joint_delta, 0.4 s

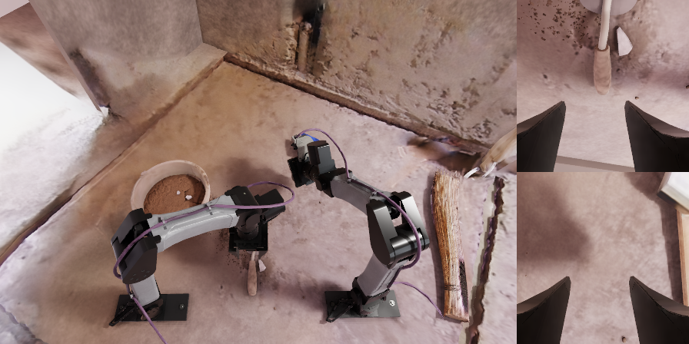R joints 19 98 59 -3 -3 -6, 417 -159 89, 69 30 -66, 43 -90 4, 57. L joints -61 102 83 -70 -1 -60, 124 22 113, 2 -1 -100, -3 -100 1, 57. Camera -161 -7 965, 56 0 -83, -1 -100 -1

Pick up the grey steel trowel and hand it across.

R524452469520530525501 L482514465536504472501
